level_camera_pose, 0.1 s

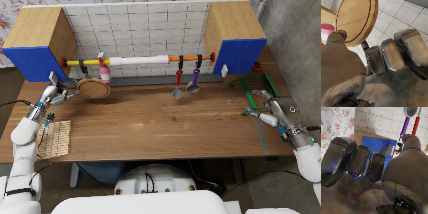R 339 638 414, -55 54 64, -20 65 -73, 39, tips -48 -140 241, -44 -188 241, -19 -147 138, 2 -149 134, 22 -156 126. L -360 713 535, 92 28 27, -27 -4 96, 32, tips -73 147 226, -72 188 226, -35 155 128, -17 158 123, 1 165 116. Camera 903, 0 85 52, 100 0 0
R585660354445554564480565427039t500500500i500500500m500500500r500500500l500500500 L410678384592528527473496596032t500500500i500500500m500500500r500500500l500500500

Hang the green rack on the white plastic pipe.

R588662358452557566473563427042 L405678382592528527473496596034
